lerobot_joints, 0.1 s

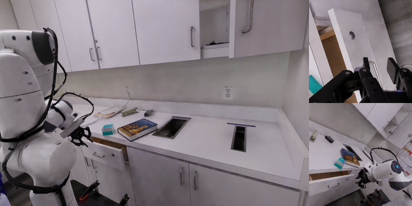R joints 11 0 39 -147 -46 138 20, 346 281 36, 38 -29 -88, -81 34 -47, 32. Camera -167 -535 492, 83 49 -27, 48 -87 -10
{"j1.pos": 11.0, "j2.pos": -0.2, "j3.pos": 38.7, "j4.pos": -147.0, "j5.pos": -46.0, "j6.pos": 138.4, "j7.pos": 20.0, "grip.pos": 37}

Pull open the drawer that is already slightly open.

{"j1.pos": 13.4, "j2.pos": 12.8, "j3.pos": 39.0, "j4.pos": -139.5, "j5.pos": -60.6, "j6.pos": 131.4, "j7.pos": 29.5, "grip.pos": 36}
